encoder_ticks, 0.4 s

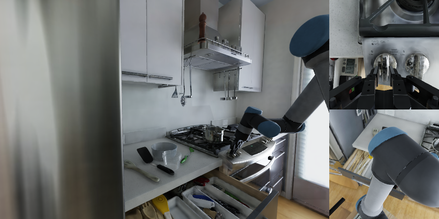R joints -196 -71 128 -165 -79 -29, 556 32 53, 35 10 -93, 26 -97 -1, 19. Camera -65 718 379, 94 -34 -7, -34 -94 0
-179,1244,3499,168,1150,1718,19

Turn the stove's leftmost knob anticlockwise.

-178,1252,3495,160,1148,1720,19
